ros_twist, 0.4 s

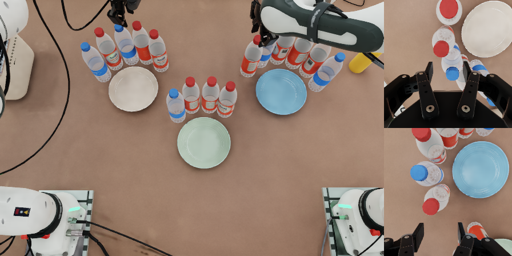R 526 -168 271, 3 1 -100, -95 -31 -4, 54. L 619 263 267, 2 -1 -100, -94 34 -2, 54. Camera -32 37 1048, 31 1 -95, -1 -100 -2

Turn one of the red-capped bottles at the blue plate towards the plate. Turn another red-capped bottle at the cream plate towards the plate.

right_twist: {linear: {x: 0.027, y: -0.016, z: -0.006}, angular: {x: 0.00, y: 0.01, z: 0.14}}
right_gripper: {position: 0.054}
left_twist: {linear: {x: 0.005, y: -0.021, z: -0.003}, angular: {x: 0.01, y: 0.01, z: 0.02}}
left_gripper: {position: 0.054}
